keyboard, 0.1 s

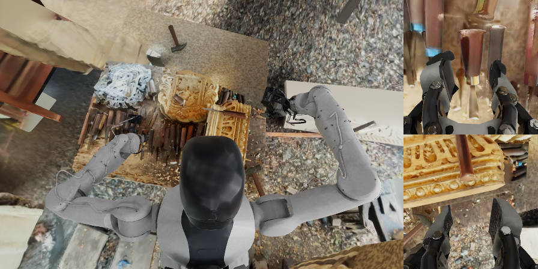R 276 922 475, -63 74 24, 36 0 93, 49. L -330 1176 448, 4 87 50, 100 0 -8, 44. Camera 1240, 0 93 36, 100 0 0

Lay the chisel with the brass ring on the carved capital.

R> d5 r3 s1
